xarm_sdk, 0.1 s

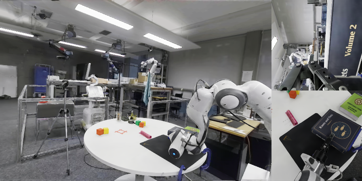R 577 -119 118, 31 -95 1, 1 -1 -100, 66. Camera 68 939 549, 73 -67 -7, -67 -74 8
arm.set_servo_cartesian([576.8, -119.3, 118.1, -89.3, 0.3, -161.7])
arm.set_gripper_position(642)

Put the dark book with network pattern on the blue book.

arm.set_servo_cartesian([577.9, -118.5, 92.8, -90.9, -0.2, -161.1])
arm.set_gripper_position(850)
